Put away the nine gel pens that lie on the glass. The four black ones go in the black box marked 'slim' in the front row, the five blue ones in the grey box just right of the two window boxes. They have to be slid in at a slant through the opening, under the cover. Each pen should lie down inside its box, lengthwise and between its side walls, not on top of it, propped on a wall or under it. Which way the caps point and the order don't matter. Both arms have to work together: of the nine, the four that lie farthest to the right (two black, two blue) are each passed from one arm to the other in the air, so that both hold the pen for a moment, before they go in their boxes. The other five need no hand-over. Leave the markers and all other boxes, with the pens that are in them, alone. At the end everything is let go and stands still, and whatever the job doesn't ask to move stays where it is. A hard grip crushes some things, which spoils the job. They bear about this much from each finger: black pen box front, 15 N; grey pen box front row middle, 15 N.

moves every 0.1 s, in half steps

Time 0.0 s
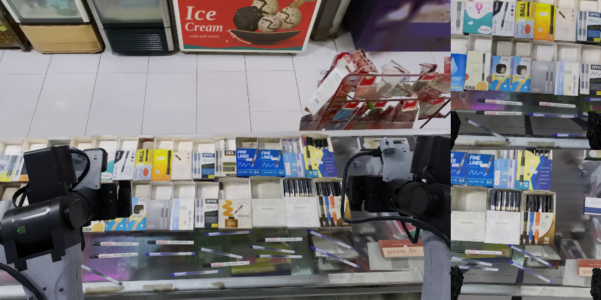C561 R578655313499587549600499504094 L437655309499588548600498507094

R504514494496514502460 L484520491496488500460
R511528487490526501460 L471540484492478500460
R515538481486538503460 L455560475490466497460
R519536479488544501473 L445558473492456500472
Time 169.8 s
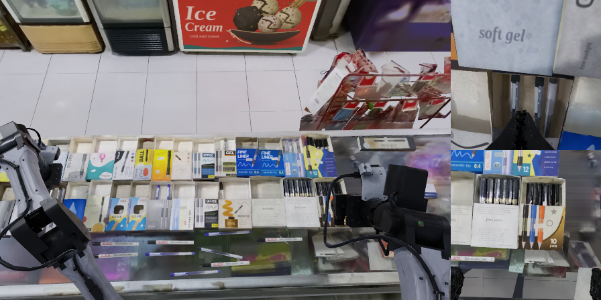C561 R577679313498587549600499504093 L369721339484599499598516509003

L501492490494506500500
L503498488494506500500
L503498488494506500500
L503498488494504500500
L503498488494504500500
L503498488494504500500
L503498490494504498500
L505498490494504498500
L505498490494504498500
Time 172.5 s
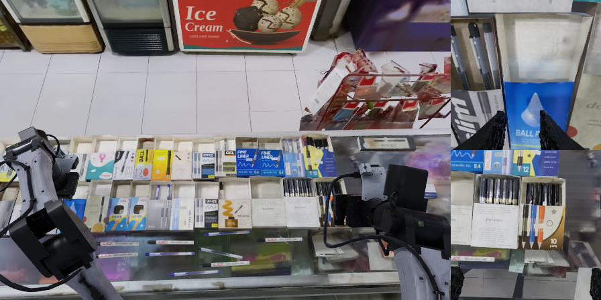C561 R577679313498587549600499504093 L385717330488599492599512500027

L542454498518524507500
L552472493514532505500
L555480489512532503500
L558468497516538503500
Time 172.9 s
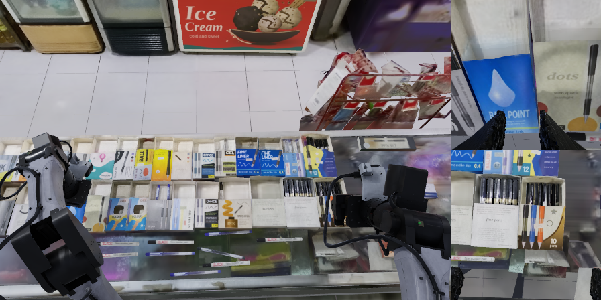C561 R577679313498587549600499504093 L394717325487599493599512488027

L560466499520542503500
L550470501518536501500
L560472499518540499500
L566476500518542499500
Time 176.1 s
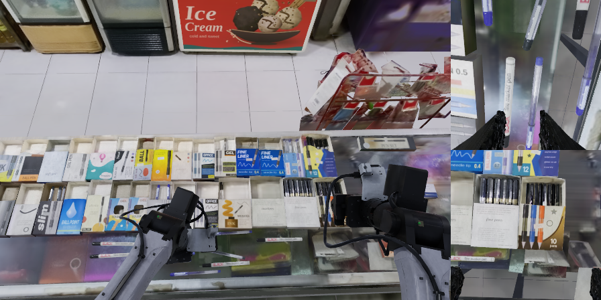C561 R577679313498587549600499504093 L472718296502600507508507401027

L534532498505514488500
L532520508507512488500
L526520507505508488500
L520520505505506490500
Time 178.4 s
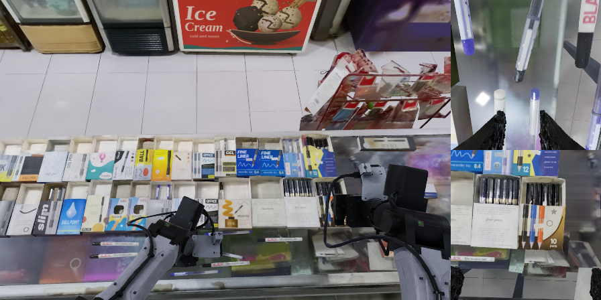C561 R577679313498587549600499504093 L476727297507599510504509400027

hold
L502508494496504500500
L503518490490506501500
L503524488488506503500
L501522488490504503500
L500514492492502502500
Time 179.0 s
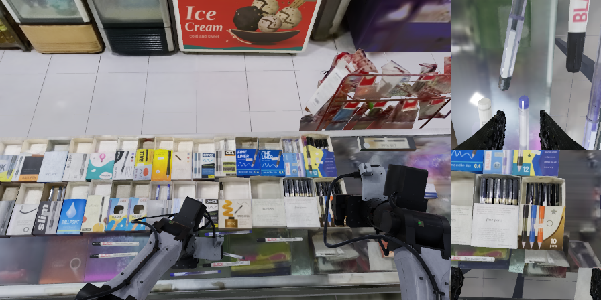C561 R577679313498587549600499504093 L476730295505600504501504400027

L498512494494502502500
L498514492492500502500
L496514492492500504500
L496516492492500504500
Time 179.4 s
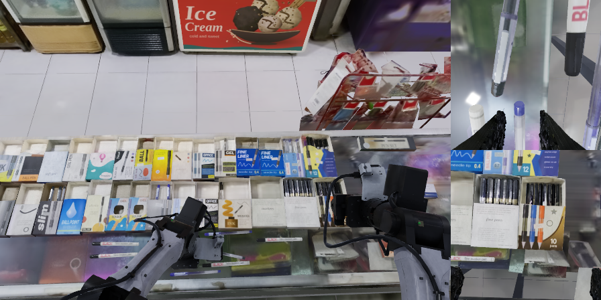C561 R577679313498587549600499504093 L476733294504600500501500400027

L496516492492500504500
L498510494494500502500
L498506496
L498506496496500502473
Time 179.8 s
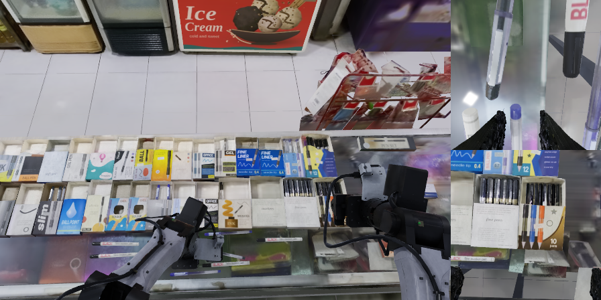C561 R577679313498587549600499504093 L476733294504600499501499400019

L498508494496500502473
L498504494494500502491
L496502492494500502494
L502478504506500496494
L507454518518500493494
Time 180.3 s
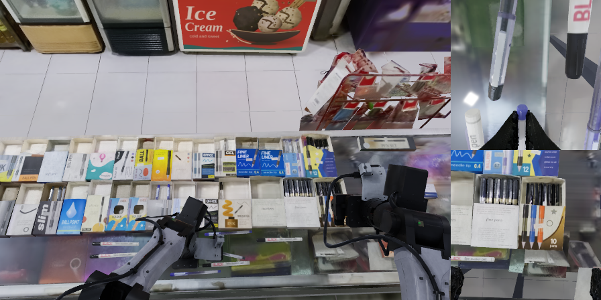C561 R577679313498587549600499504093 L476733294504600500501500400007

L505416520519498491494
L503386518514496493494
L493384526503484490494
L482394533497472488494
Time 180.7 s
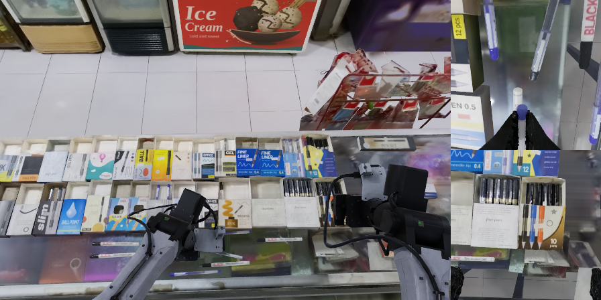C561 R577679313498587549600499504093 L478718301510599511503511401007

L472426532491462485494
L468450532489456483494
L472466534491454479494
L476472543493452478494
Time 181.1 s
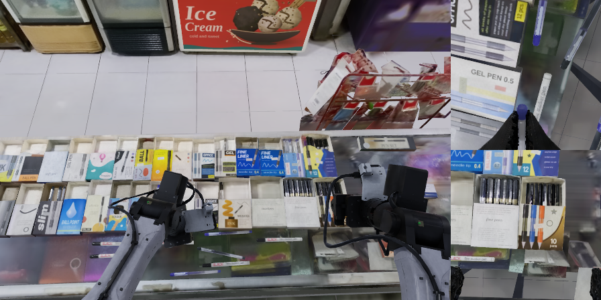C561 R577679313498587549600499504093 L473712308516598513523509403007

L479470549497450476494
L481468559501450476494
L480466563505450476494
L480466571507448476494
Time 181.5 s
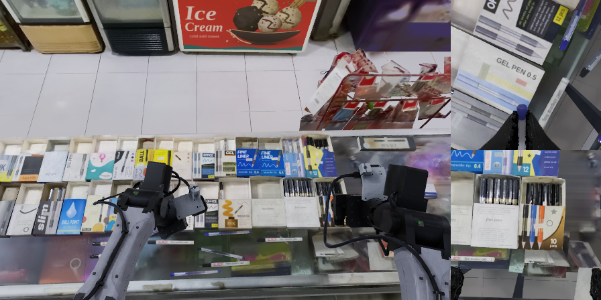C561 R577679313498587549600499504093 L469710314522596515545504411007

L482464577511448477494
L481462585515448477494
L479460587519448477494
L477460589521448477494
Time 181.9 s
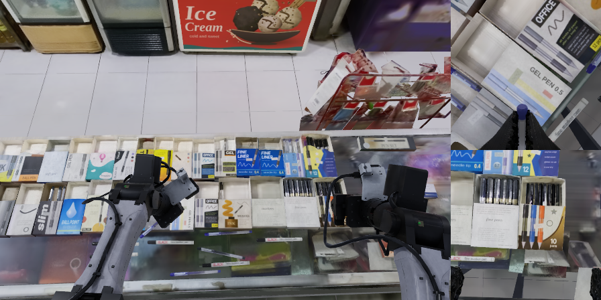C561 R577679313498587549600499504093 L466708322526594524564502423007

L475458591523446477494
L475456595523446479494
L473454597525446479494
L470452600527446481494
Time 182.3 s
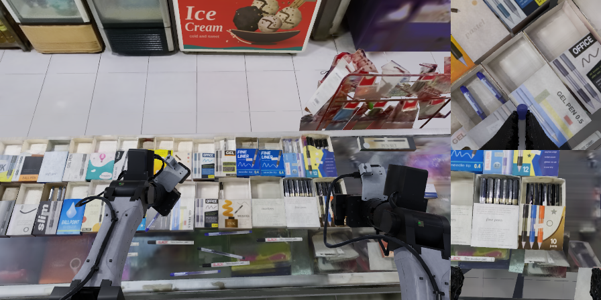C561 R577679313498587549600499504093 L463706331526590535580500440007

L466452600529446484494
L464450600531446486494
L458448602533444488494
L452446603535442490494
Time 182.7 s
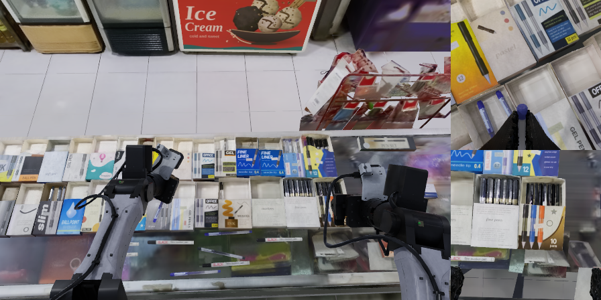C561 R577679313498587549600499504093 L461704340524585547591498458007

L448444605534440494494
L446442607536440496494
L446440609538440496494
L448438609540440498494
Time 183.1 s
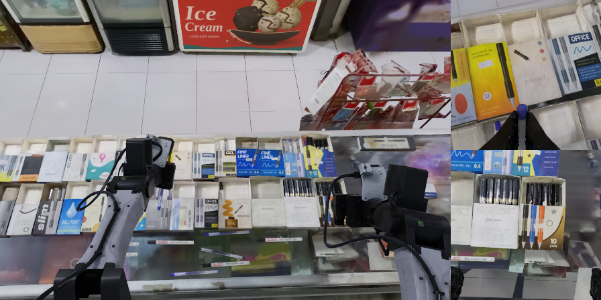C561 R577679313498587549600499504093 L456703350514580559598498480007

L449448617536446500494
L457454626536452500494
L466456606530464502494
L474476573518472501494
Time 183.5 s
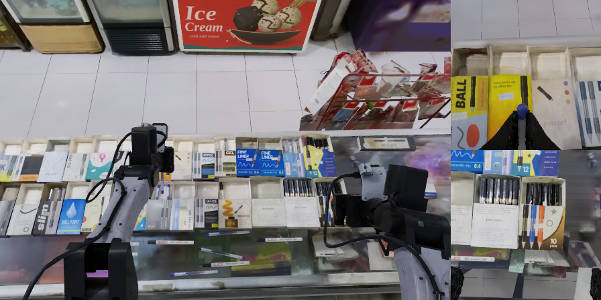C561 R577679313498587549600499504093 L453704361503576565600498497007

L481490547508480502494
L484488539508484502494
L486496529504488502494
L487498523500488502494
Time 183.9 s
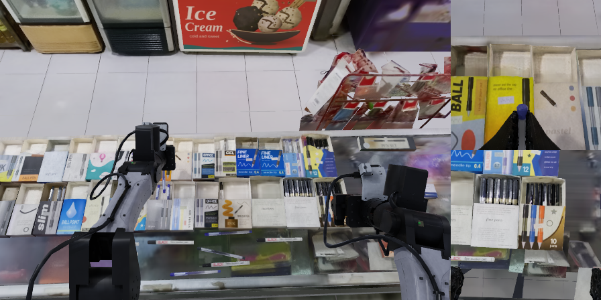C561 R577679313498587549600499504093 L452708363502577563600498500007

L487498521500488504494
L487498517498488504494
L487498513498490504494
L485498513498490504494
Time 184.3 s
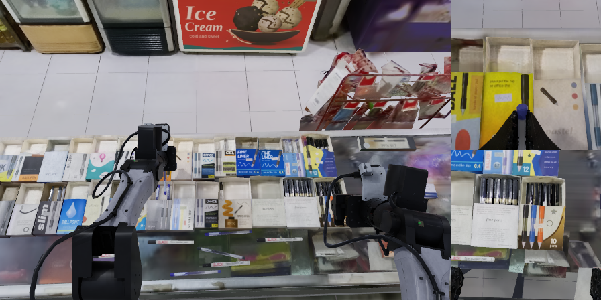C561 R577679313498587549600499504093 L453711363502580560600498500007

L485496513498490504494
L487498513498490504494
L487498513498490504494
L487496513500490504494
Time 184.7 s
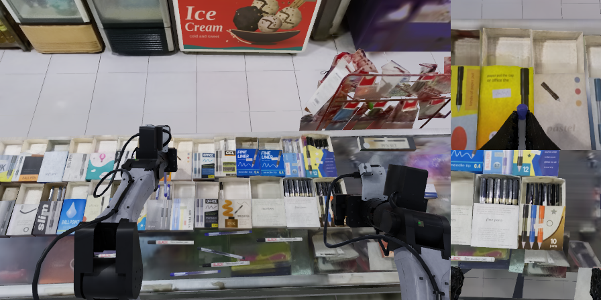C561 R577679313498587549600499504093 L453714363502582557600498500007

L487490515502490504494
L485484517504490504494
L485482517504490504494
L485482519504490504494
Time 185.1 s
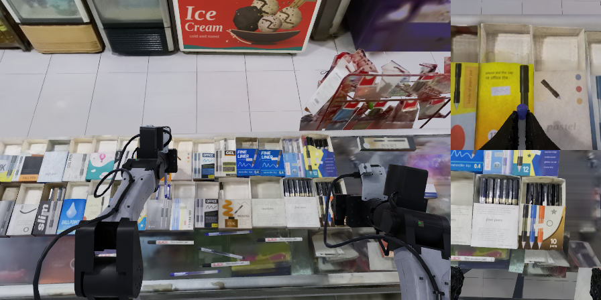C561 R577679313498587549600499504093 L453715362502583556600498500007

L485482519506490504494
L485480519506490504494
L485482517506490504494
L485482517506490504494
L485482517506490504494
L485482517506490504494
L485482517506490504494
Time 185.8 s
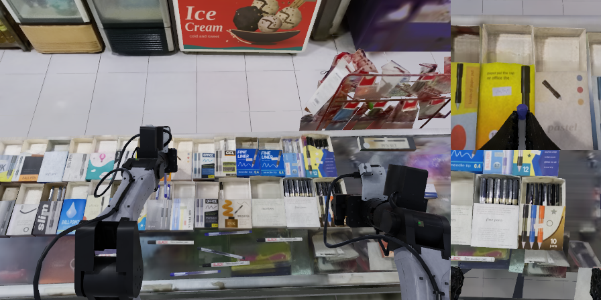C561 R577679313498587549600499504093 L453714363500583556600498502007

L487482517506490504494
L491486514504494502494
L494494508
L498500504
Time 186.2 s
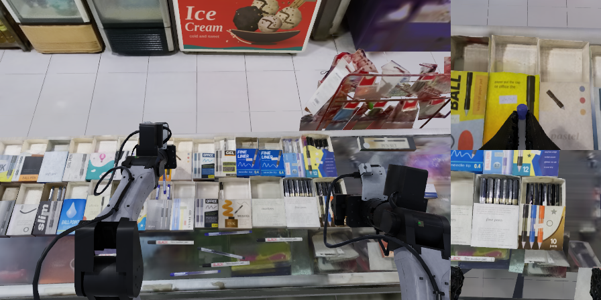C561 R577679313498587549600499504093 L452712364498581558600499504007

L498500502
hold
hold
hold
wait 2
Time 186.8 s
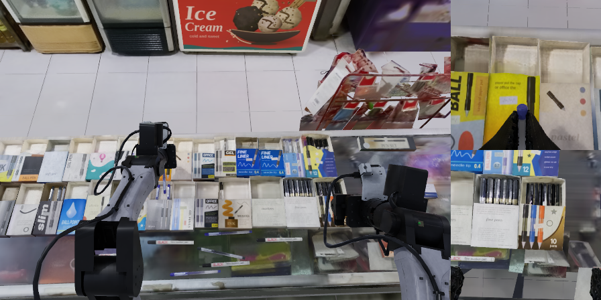C561 R577679313498587549600499504093 L451712365498581558600499505007

hold
hold
hold
hold
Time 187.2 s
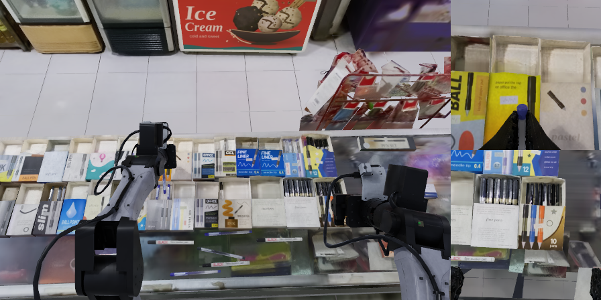C561 R577679313498587549600499504093 L451712364498581558600500505007

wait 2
L498514492494498500494
L499526484488496499494
L500544460474498499494
L501554438464498498494
L501542442470500498494
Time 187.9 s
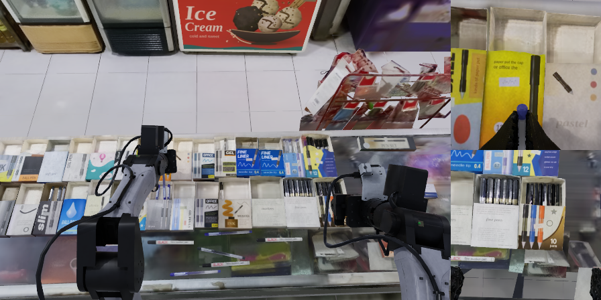C561 R577679313498587549600499504093 L451718360497587549600500506007

L503538444470500496494
L505538444472500496494
L505536448474500497494
L507528452476502497494
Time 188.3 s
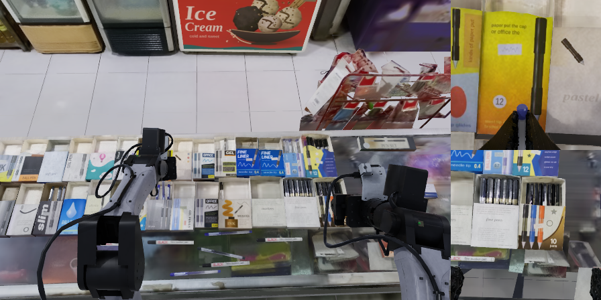C561 R577679313498587549600499504093 L451722354497592539600500507007

L506522462482502495520
L508518470486502495520
L508494496496502496515
L507474518504502496500
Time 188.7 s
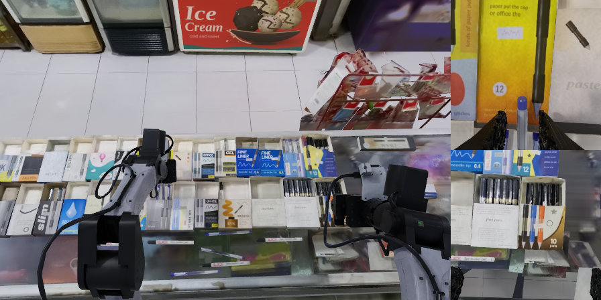C561 R577679313498587549600499504093 L451722352497593536600501507026

L504470534502500496500
L504476534496500498500
L503494520490502497500
L504514502484502497500
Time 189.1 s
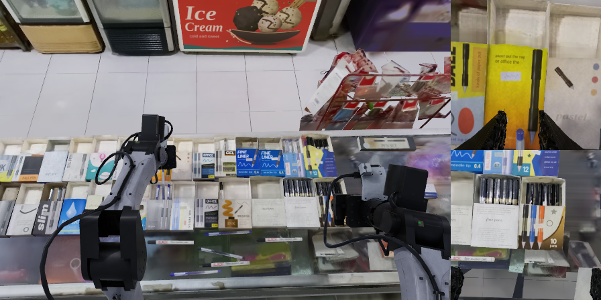C561 R577679313498587549600499504093 L451716361497592539600500507026

L504522494482502497500
L504522496484502497500
L504520496484502497500
L505520490486502497500
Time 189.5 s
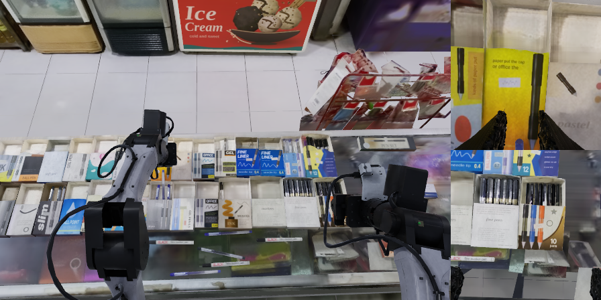C561 R577679313498587549600499504093 L451719363497594534600501507026

L505522486488502497500
L503522480488502497500
L505520482490502495500
L503518484490502495500
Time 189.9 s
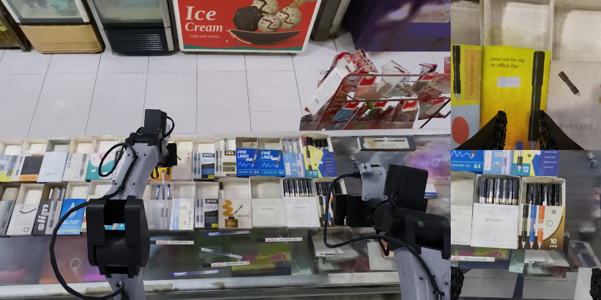C561 R577679313498587549600499504093 L451720362497595532600501507026

L505514486492502496500
L503512486492502498500
L503510488494502498500
L503508488494502496500
L505508488494502496500
L505508488494502496500
L505508488494502498500
L503508488494502498500
L505508488494502496500
L505508488494502496500
L505508488494502496500
L503508488494502496500
L505508490494502498500
L503508488494502498500
L503508488494502496500
L505510488494502496500
L505510488494502496500
L503510488494502498500
L503510488494502498500
L505510488494502496500
L505510488494502496500
L505510488494502496500
L505510488494502496500
L505510488494502496500
L503510488494502498500
L503510488494502498500
L503510488494502498500
L505510488494502496500
L505510488494502496500
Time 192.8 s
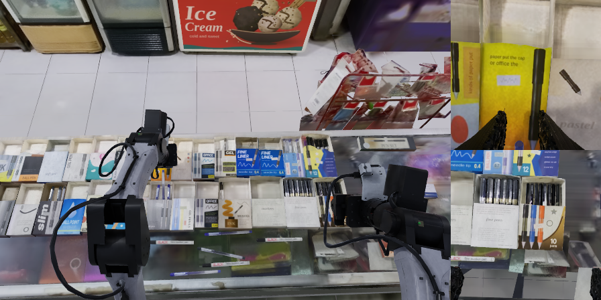C561 R577679313498587549600499504093 L451721362497595531600501507026

L505508490
L503508490
L503508490
L503508490
L502508492
L502508492
L502506492
L502506492
L502506492
L502506492
L502506492
L502506492
L504506494
L504504496
L504504496
L502504496
L502504496
L502502496
L502502496
L502504496
L502502496
L502502496
L502502496
L504502496
L502502496
L502502498
L502504498
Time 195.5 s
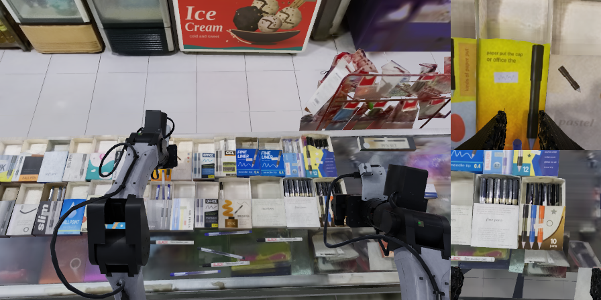C561 R577679313498587549600499504093 L451721361498595530600500507026

L502502498
hold
hold
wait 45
L500502498500500500480
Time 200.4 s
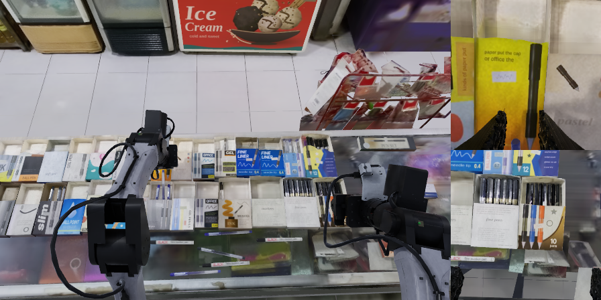C561 R577679313498587549600499504093 L452721361498596529600500507020

L500502498500500500480
L500502498500500500492
hold
hold
L500502496
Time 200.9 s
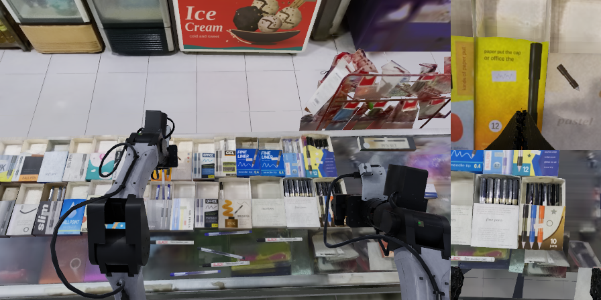C561 R577679313498587549600499504093 L452722361498596529600500507003

L497504484494500502500
L494506472488500503500
L496510458480500503500
L497510446476500503500
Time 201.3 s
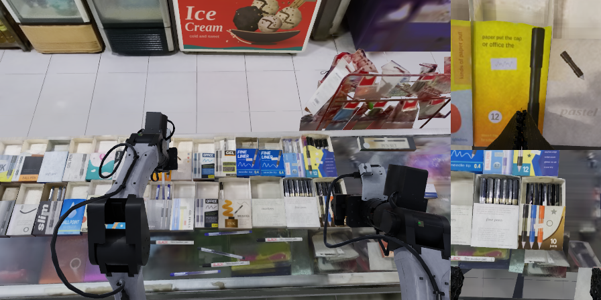C561 R577679313498587549600499504093 L451723358498597524600500506003

L499510438472500502500
L498508436472500500500
L499506450478498501500
L499504452478498501500
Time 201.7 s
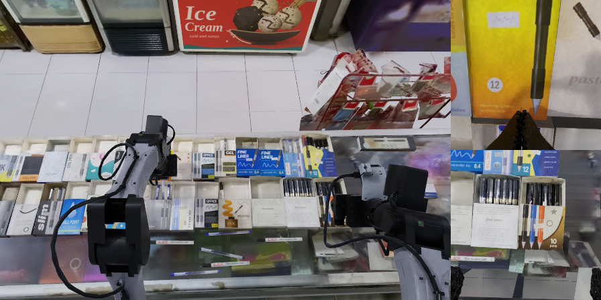C561 R577679313498587549600499504093 L451724351498599513600501506003

L501502454480500499500
L500500456480498499500
L502500464484498499500
L504494468486498499500
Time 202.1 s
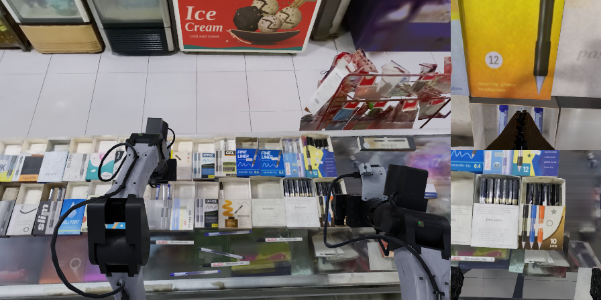C561 R577679313498587549600499504093 L451725346498600505600502506003

L504488472486498497500
L503478476488498497500
L505468484490498497500
L504468494494498498500
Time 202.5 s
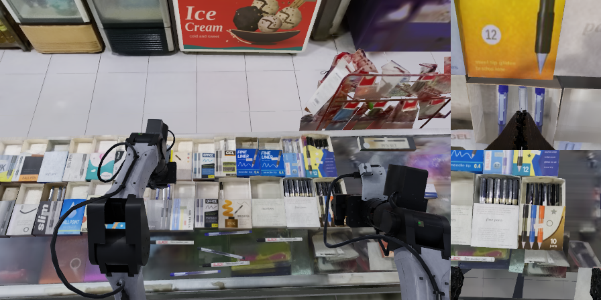C561 R577679313498587549600499504093 L451724342498600499600502506003

L502472502
L502480500
L502484500
L502484502
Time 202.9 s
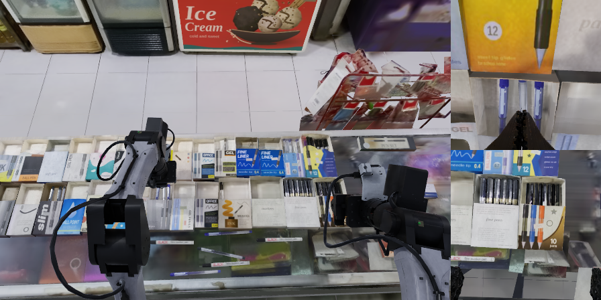C561 R577679313498587549600499504093 L452723342499600498600502506003

L502484504
L502484506
L502484506
L502484506
L502484506
L504484506
L502488504
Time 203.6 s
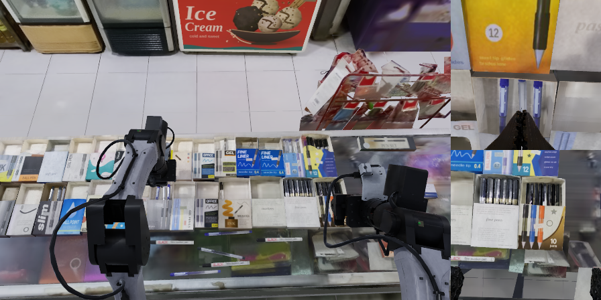C561 R577679313498587549600499504093 L452722342499600499600501506003

L502494500
L500496498
L500496500
hold
L502496502
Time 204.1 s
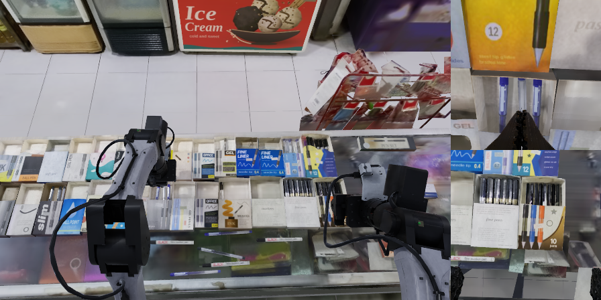C561 R577679313498587549600499504093 L452721342499600498600501506003

L502496502
L500496502
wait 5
L515484483
L528470464
L543462440502508500518
L552452423504518500518
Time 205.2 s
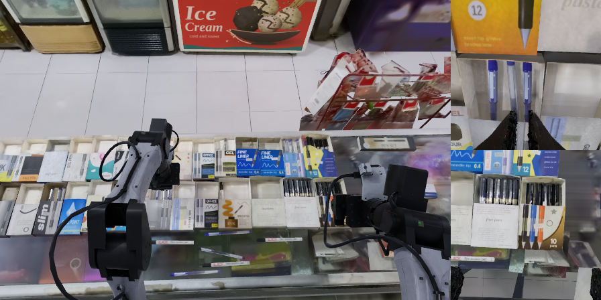C561 R577679313498587549600499504094 L456720337499600497600501504016

L548450429506520500509
L544460436508528500500
L540476436506538500500
L538488436506546502500
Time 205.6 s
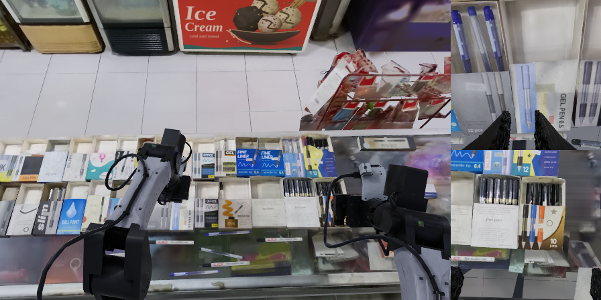C561 R577679313498587549600499504094 L463715327499600497600501490020

L537490446510550501500
L535490456514552501500
L534492464516554499500
L536492466516554499500
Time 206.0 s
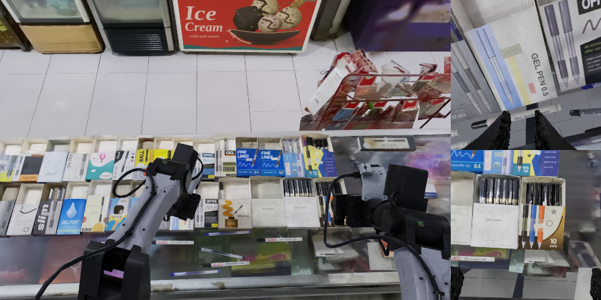C561 R577679313498587549600499504094 L469714317498600497594501467020

L536494468518556499500
L536494466518556497500
L534494466518554497500
L536494466518554497500
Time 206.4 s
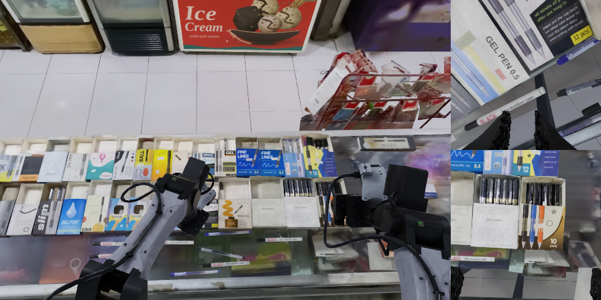C561 R577679313498587549600499504094 L475714309499600500583501444020

L538496466516554495500
L538496464516554495500
L538498466516554495500
L540498464516554493500
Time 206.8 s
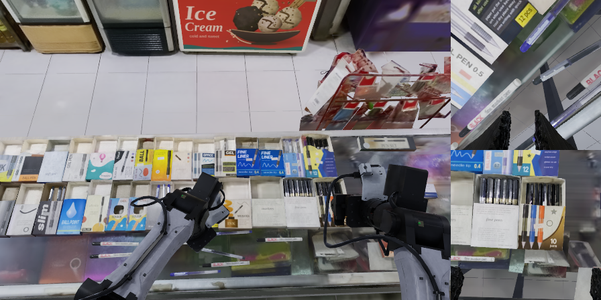C561 R577679313498587549600499504094 L481713301500600502566502425020

L540498462514554493500
L540498462515554491500
L542498462513554491500
L542500460513554489500
